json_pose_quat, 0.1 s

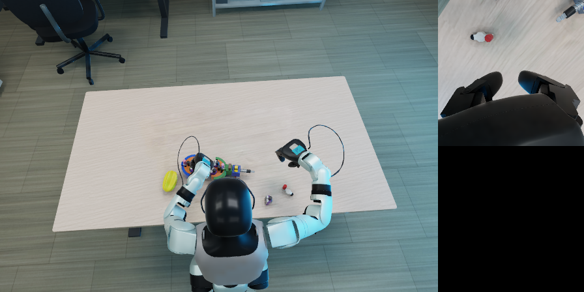R 299 -248 173, 0 0 -100, 70 72 0, 21, tips -11 68 125, -10 96 123, -47 42 56. L 296 124 83, -24 48 -84, 75 -45 -48, 84, tips 17 31 126, 19 129 131, 46 40 54. Camera -112 27 1105, 47 -1 -88, -5 -100 -2
{"right": {"position": [0.299, -0.248, 0.173], "rotation": [0.003, -0.375, -0.927, 0.000], "gripper": 0.021, "thumb": [-0.011, 0.068, 0.125], "index": [-0.010, 0.096, 0.123], "middle": [-0.047, 0.042, 0.056]}, "left": {"position": [0.296, 0.124, 0.083], "rotation": [0.282, -0.853, -0.439, -0.002], "gripper": 0.084, "thumb": [0.017, 0.031, 0.126], "index": [0.019, 0.129, 0.131], "middle": [0.046, 0.040, 0.054]}}

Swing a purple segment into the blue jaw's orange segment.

{"right": {"gripper": 0.026, "index": [-0.010, 0.095, 0.123], "middle": [-0.047, 0.042, 0.055]}, "left": {"position": [0.297, 0.125, 0.075], "rotation": [0.286, -0.851, -0.441, -0.004], "gripper": 0.090, "index": [0.019, 0.128, 0.131]}}
